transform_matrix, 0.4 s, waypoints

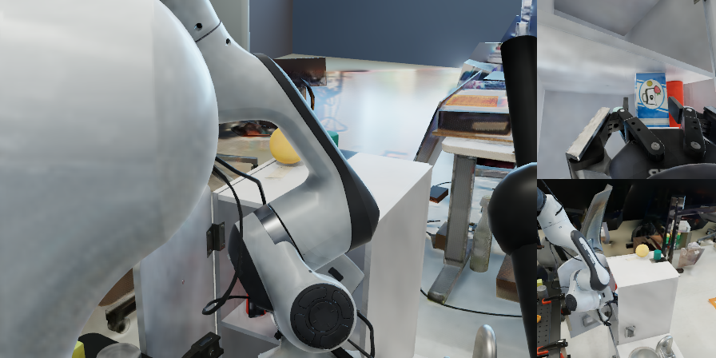R 622 217 -181, 67 55 -50, -63 78 0, 62. Camera -92 -243 341, 77 54 -35, 58 -82 0
matrix: -0.390 -0.631 0.670 0.622 -0.315 0.775 0.547 0.217 -0.865 0.002 -0.501 -0.181; gripper: 0.062

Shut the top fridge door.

matrix: -0.680 -0.544 0.491 0.527 -0.443 0.839 0.315 0.189 -0.584 -0.003 -0.812 -0.069
